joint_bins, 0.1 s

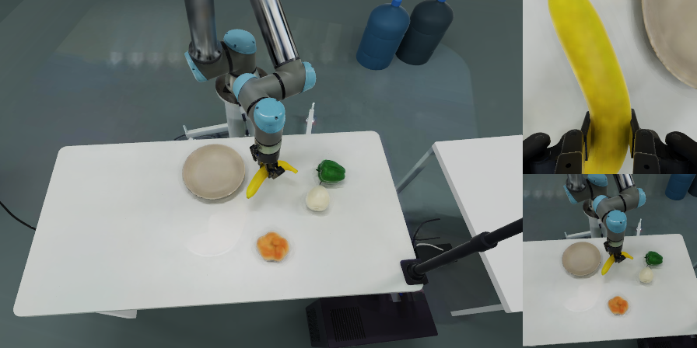R joints 130 -98 -119 -53 89 76, 446 207 72, 0 0 -100, -58 -81 0, 35. Camera 934 291 957, -47 -10 -88, -23 97 2

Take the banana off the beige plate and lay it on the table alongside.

128 127 126 131 128 128 0
